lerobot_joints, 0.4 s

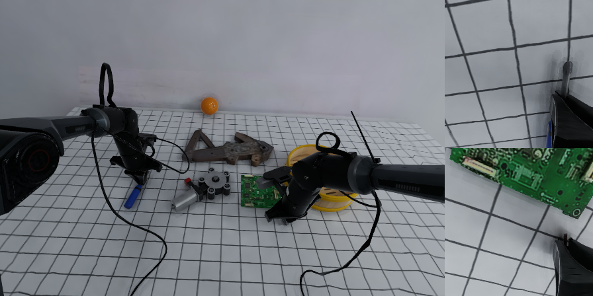R joints 27 103 -59 -3 45 9, 296 -161 12, 8 -8 -99, 37 -92 10, 6. L joints -5 121 -88 -2 61 4, 409 258 14, -1 -1 -100, -16 -99 1, 6. Camera 23 30 512, 74 -2 -68, 1 -100 4
{"right_j1.pos": 27.2, "right_j2.pos": 103.3, "right_j3.pos": -58.9, "right_j4.pos": -2.8, "right_j5.pos": 45.1, "right_j6.pos": 9.3, "right_grip.pos": 6, "left_j1.pos": -4.5, "left_j2.pos": 121.3, "left_j3.pos": -88.3, "left_j4.pos": -1.9, "left_j5.pos": 61.2, "left_j6.pos": 4.4, "left_grip.pos": 6}

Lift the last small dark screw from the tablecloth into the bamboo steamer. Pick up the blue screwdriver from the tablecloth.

{"right_j1.pos": 27.2, "right_j2.pos": 99.6, "right_j3.pos": -63.5, "right_j4.pos": -2.4, "right_j5.pos": 54.2, "right_j6.pos": 8.7, "right_grip.pos": 0, "left_j1.pos": -4.5, "left_j2.pos": 117.3, "left_j3.pos": -89.4, "left_j4.pos": -1.7, "left_j5.pos": 64.5, "left_j6.pos": 4.2, "left_grip.pos": 0}
